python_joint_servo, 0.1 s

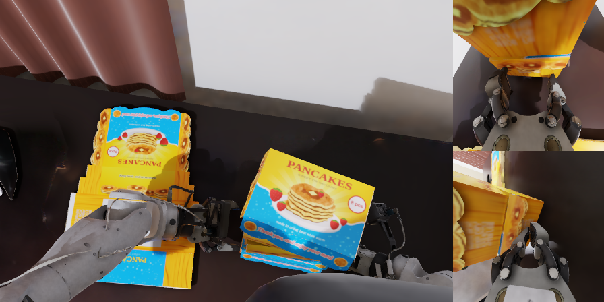R joints -91 -66 81 -85 -21 -24 54, 328 -117 40, 30 81 -51, 25 -58 -77, 0. L joints 64 -59 -37 -63 102 -35 37, 336 64 39, 14 -91 -39, -98 -7 -17, 75. Camera 171 68 1066, 31 5 -95, 16 -99 0
right.servo_j([-1.594, -1.157, 1.416, -1.478, -0.365, -0.412, 0.947])
right.gripper.move(0.000)
left.servo_j([1.125, -1.034, -0.652, -1.093, 1.784, -0.619, 0.653])
left.gripper.move(0.075)

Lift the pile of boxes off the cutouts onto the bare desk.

right.servo_j([-1.587, -1.160, 1.410, -1.454, -0.363, -0.436, 0.946])
right.gripper.move(0.002)
left.servo_j([1.113, -1.068, -0.639, -1.060, 1.794, -0.612, 0.676])
